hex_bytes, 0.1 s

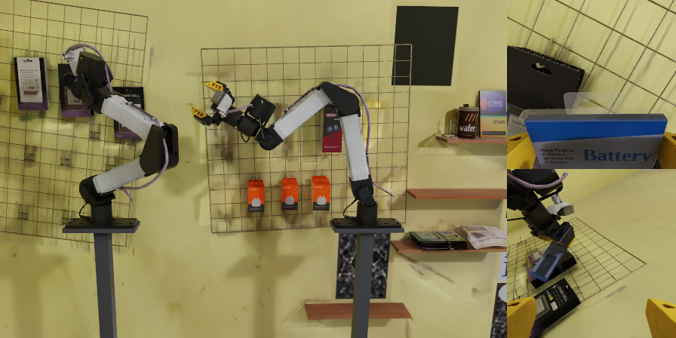R -156 92 1441, -86 -50 12, 52 -81 29, 74. L -519 27 1534, -19 -23 96, 93 -35 10, 80. Camera 667, 0 21 98, 100 -1 0

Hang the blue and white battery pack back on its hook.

80080080080080080031F7E676A84081177E87D467
